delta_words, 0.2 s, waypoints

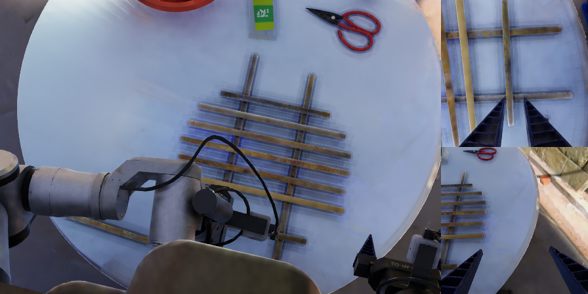R 316 1012 42, 15 71 69, 98 0 -21, 103. L 6 1081 78, 29 95 -7, -23 0 -97, 29. Camera 1143, 0 98 21, 100 0 0

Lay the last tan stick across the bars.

R right 0 open 1 L left 33 up 4 cw 1 open 1
